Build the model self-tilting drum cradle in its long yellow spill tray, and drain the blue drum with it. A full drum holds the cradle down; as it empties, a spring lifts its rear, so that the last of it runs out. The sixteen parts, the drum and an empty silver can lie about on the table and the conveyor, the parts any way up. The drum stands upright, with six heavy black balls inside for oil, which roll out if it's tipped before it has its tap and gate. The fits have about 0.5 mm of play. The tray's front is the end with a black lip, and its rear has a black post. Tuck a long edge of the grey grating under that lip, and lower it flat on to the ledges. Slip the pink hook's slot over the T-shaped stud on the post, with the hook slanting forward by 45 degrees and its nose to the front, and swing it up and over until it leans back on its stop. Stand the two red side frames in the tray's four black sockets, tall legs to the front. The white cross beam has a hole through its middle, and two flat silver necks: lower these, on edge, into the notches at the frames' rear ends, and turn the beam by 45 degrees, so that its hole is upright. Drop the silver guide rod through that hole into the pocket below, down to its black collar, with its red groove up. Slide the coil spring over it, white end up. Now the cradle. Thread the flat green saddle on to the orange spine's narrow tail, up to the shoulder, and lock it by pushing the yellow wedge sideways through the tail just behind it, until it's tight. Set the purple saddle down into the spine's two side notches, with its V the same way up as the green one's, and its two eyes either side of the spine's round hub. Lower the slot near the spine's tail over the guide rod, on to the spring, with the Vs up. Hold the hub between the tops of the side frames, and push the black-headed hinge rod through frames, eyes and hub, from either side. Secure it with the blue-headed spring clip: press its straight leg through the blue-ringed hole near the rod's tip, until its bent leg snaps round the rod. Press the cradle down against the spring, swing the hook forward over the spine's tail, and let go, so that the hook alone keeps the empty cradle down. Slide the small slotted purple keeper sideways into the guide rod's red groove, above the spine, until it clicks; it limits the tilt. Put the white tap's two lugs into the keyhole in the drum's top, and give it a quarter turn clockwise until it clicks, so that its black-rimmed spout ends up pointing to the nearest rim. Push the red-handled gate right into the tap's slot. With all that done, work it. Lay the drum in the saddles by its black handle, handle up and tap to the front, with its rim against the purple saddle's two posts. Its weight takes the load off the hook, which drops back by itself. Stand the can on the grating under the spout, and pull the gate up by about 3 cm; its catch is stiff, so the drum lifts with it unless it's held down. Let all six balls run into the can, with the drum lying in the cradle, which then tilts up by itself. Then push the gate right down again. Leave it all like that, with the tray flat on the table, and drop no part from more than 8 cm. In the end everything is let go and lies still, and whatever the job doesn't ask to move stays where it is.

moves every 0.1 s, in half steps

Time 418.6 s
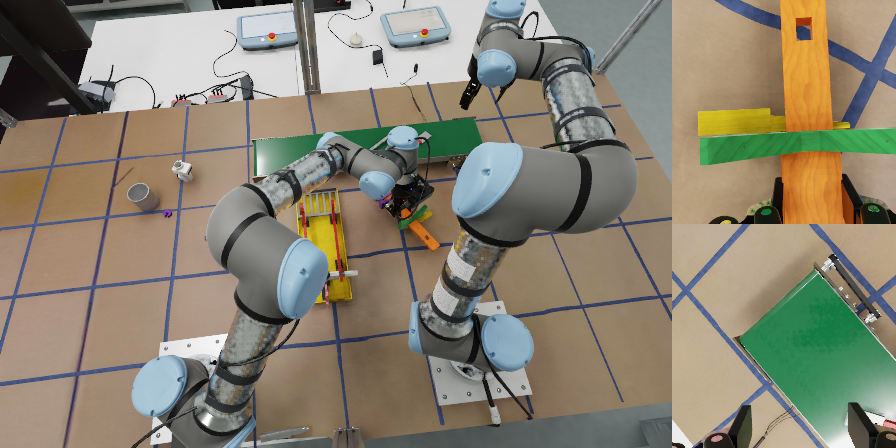C565 R599695445508599513445515418066 L551744372515597479418500442039

L500484502
L502488502
L502492502
L502492502
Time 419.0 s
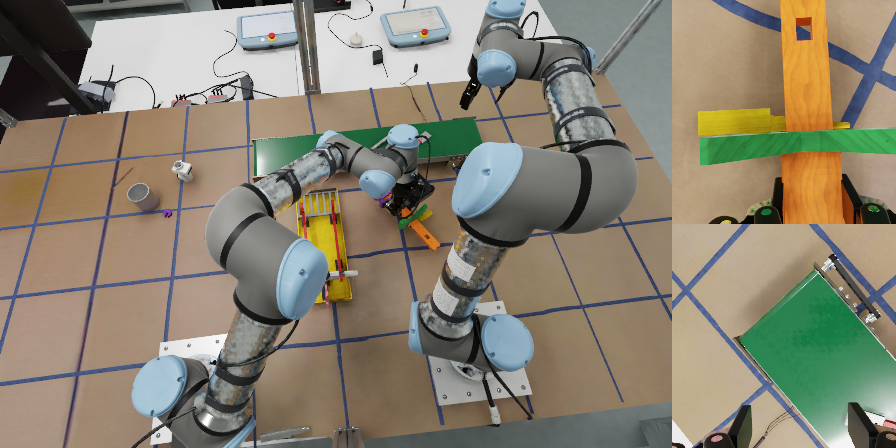C565 R599695445508599513445515418066 L551743372515597479418500442039

L500494500
L500496500
hold
hold
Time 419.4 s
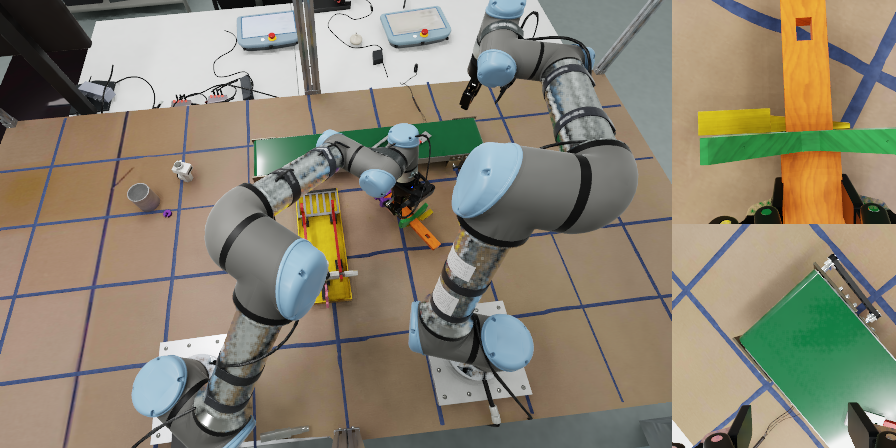C565 R599695445508599513445515418066 L551742372515597480418501442039

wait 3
L488494499500502500490
L459468493496510501490
L413434485492520501490
L367396471486532502490
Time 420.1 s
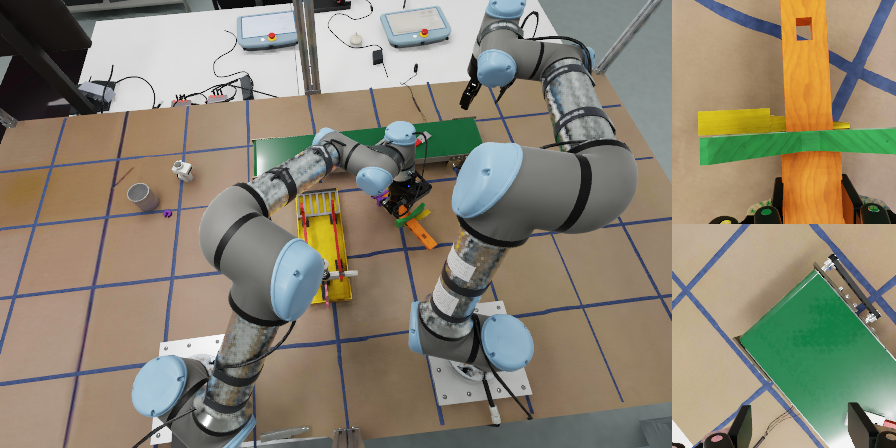C565 R599695445508599513445515418066 L547739371514596478416500445039

L326368454482542502490
L304350437478548499490
L344380444480538498490
L349384437480538496490
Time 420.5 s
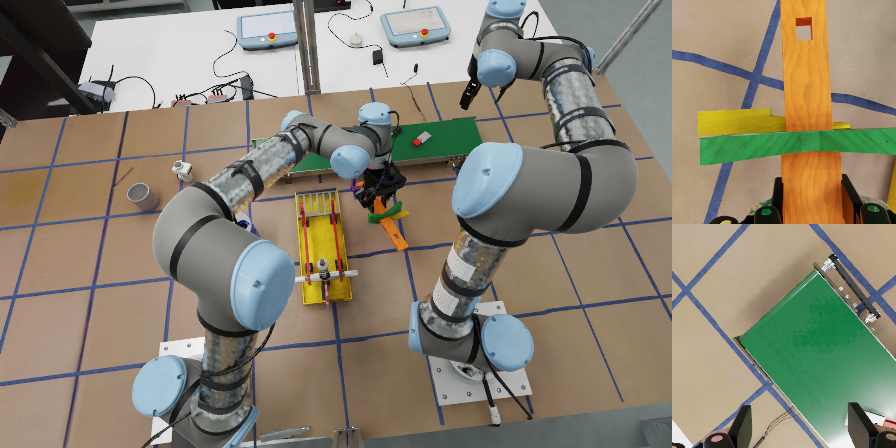C565 R599695445508599513445515418066 L526723366509594468408496461039

L367398437480532496490
L390416444485528494490
L423442458488520497490
L453464472492512497490
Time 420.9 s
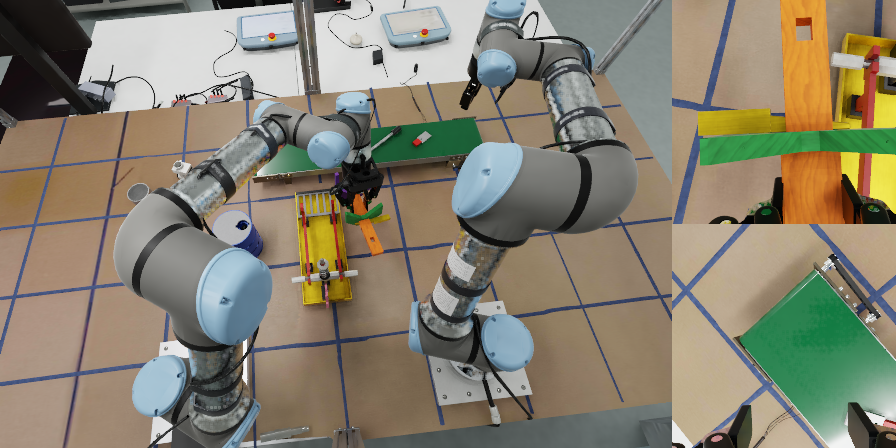C565 R599695445508599513445515418066 L513714360507592461404495472039

L476482485496506498490
L489490493
L494496497
hold
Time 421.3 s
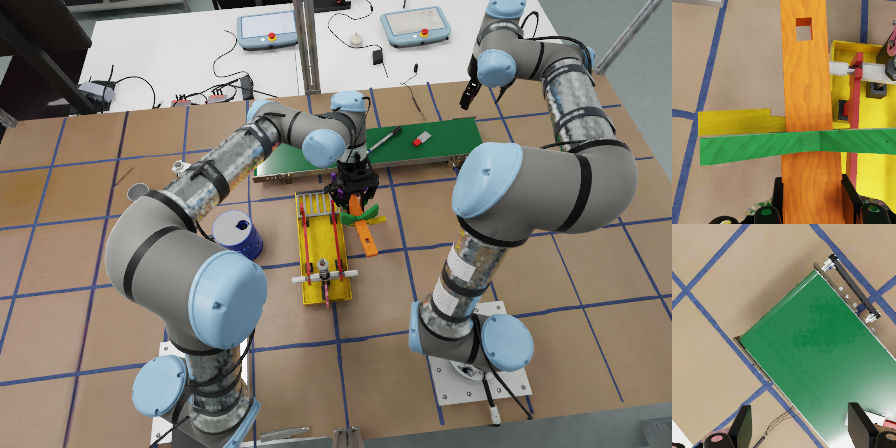C565 R599695445508599513445515418066 L510711358507591460403496474039

hold
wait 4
L485498494498502500490
L446490479494510497490
L397480457489518495490
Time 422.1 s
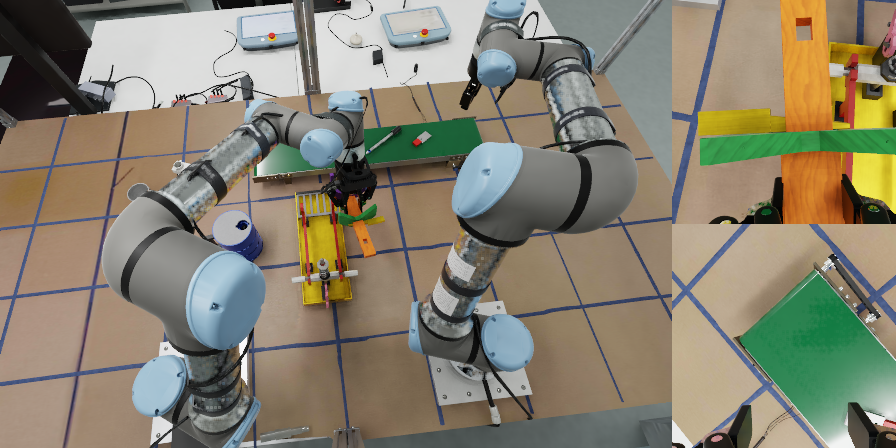C565 R599695445508599513445515418066 L508711357507591459403496476039

L357474436483526490490
L342470422481528488490
L362476426483524488490
L402482445489518493490
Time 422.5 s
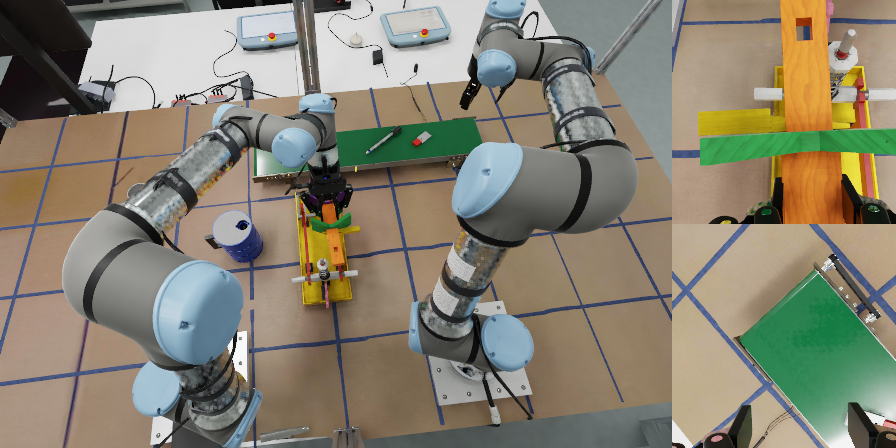C565 R599695445508599513445515418066 L491708349506588452401499486039

L440490464493510495490
L468494480496506498490
L483498490
L493500495
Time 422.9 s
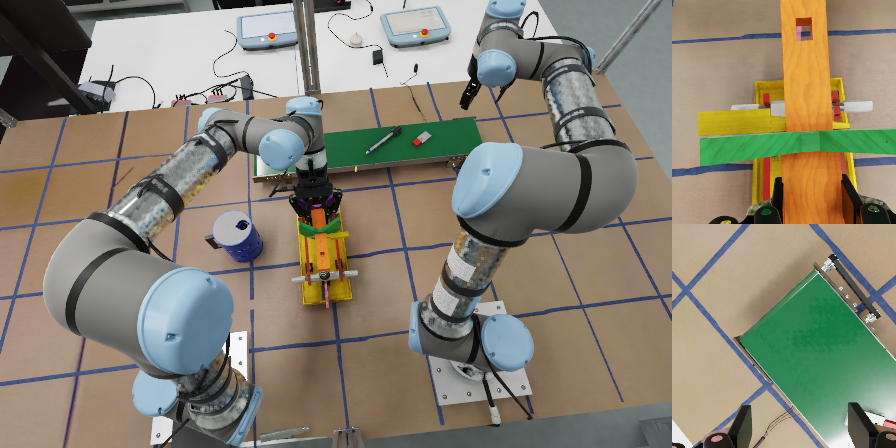C565 R599695445508599513445515418066 L486707346506586450401501489039

L496500498
hold
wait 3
R498502502500498500500
R491506505496492503500
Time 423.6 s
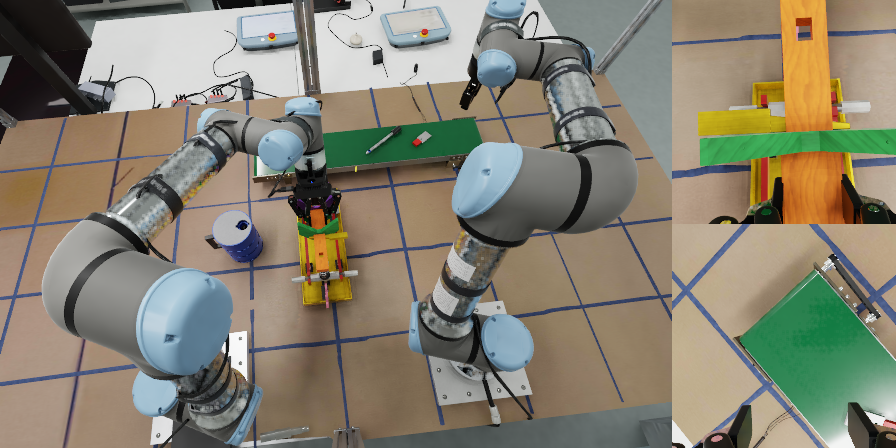C565 R599695445508599513445515418066 L485707345506586450401501490039

R480514512491480507500
R468526518484468512500
R455536525478456517500
R440544527473444523500
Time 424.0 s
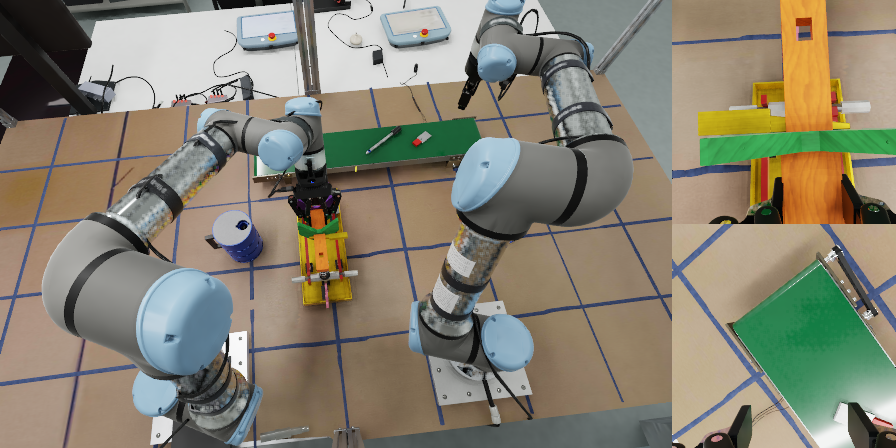C565 R597697446504599509452510413066 L485707345506586450401500490039

R428552529470434531500
R418556528469426536500
R408558527469420542500
R400558524470416549500
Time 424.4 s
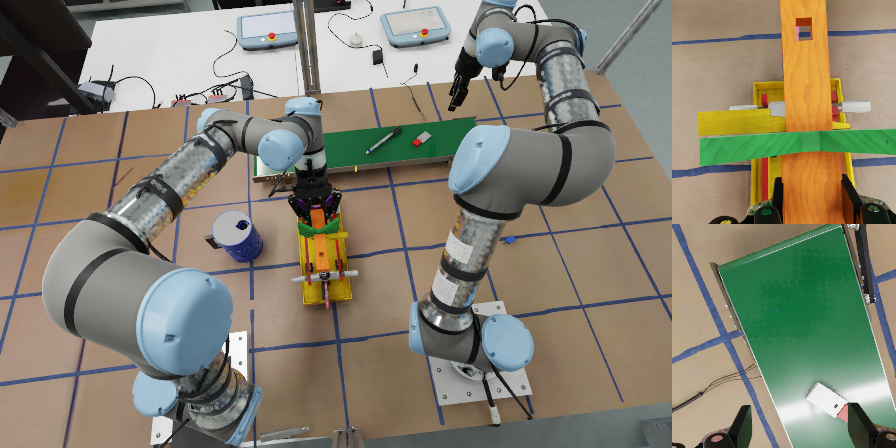C565 R588703450491599496478494403066 L485707346506586450401500490039

R395556521473414555500
R393552515476416560500
R392548511480418564500
R394542507484424566500
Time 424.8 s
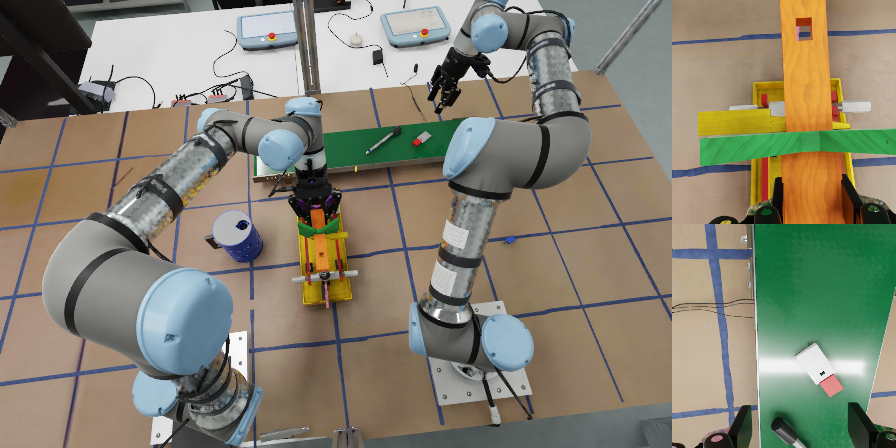C565 R574710452471593476521481404066 L485707346506586450401500490039

R397538503488430567500
R403532502492438565500
R409528499496446562500
R420522498499454556500
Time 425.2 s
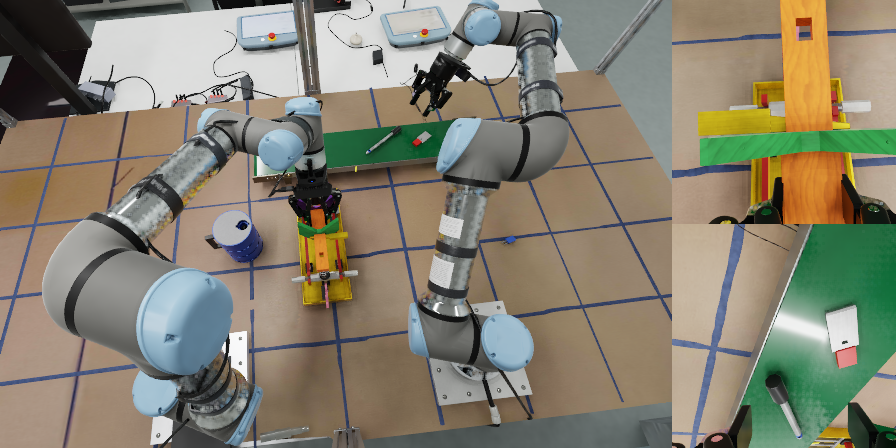C565 R563714453455581462550487414066 L485707346506586450401501490039

R432518498500464548500
R444514497501472540500
R460510497501480528500
R474508499500488518500
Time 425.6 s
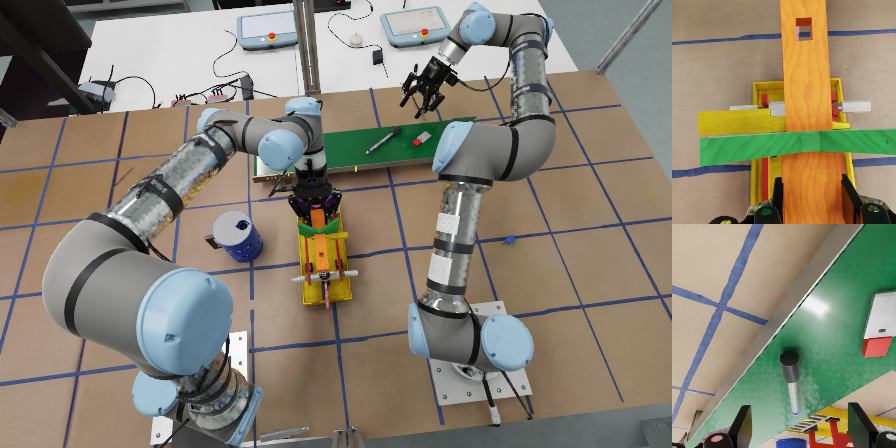C565 R556716452447573456562498422066 L485707346506586450401501490039

R484506498499494510500
R490504499499496506500
R494502499
R496502500
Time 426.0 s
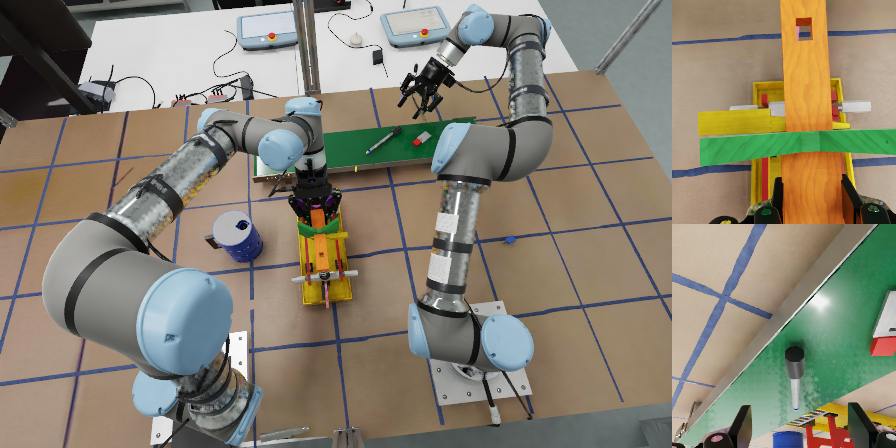C565 R555716452446571455564500423066 L485707346506586450401501490039

hold
hold
hold
hold
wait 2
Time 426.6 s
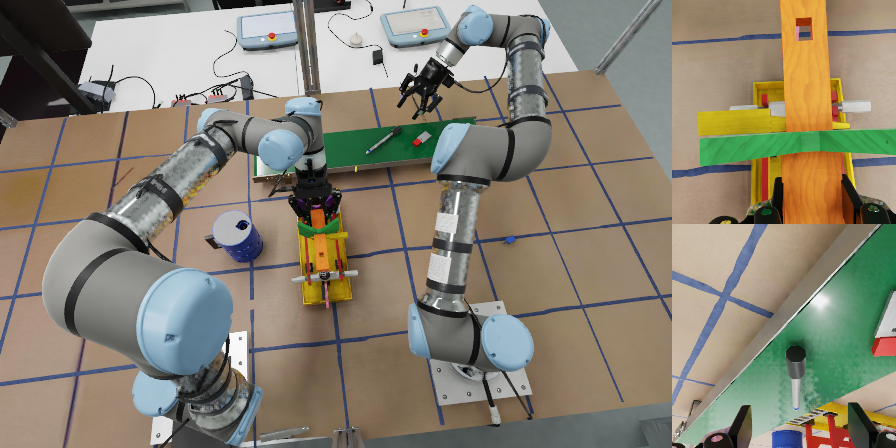C565 R554716452446570454564500423066 L485707346506586450401501490039

R496510498500500500480
R493522493500500500480
R489530491500500500480
R487532488
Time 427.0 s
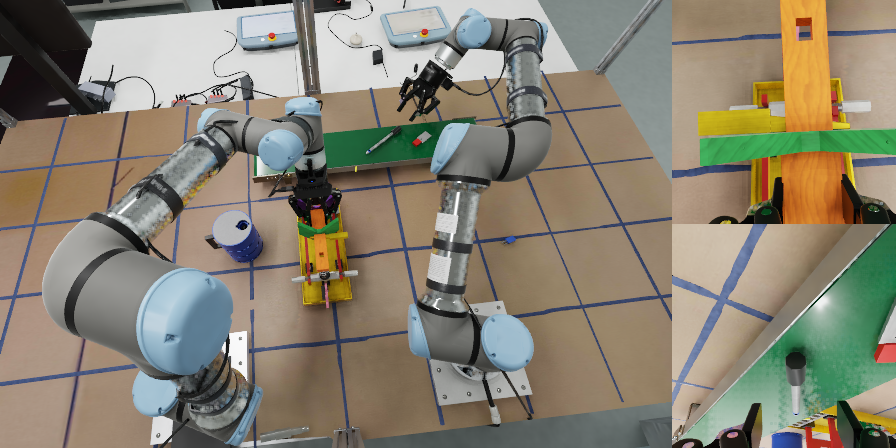C565 R554719452446570454564500423050 L485707346506586450401501490039

R487530488500500502493
R487530490
R487526490
R489524491
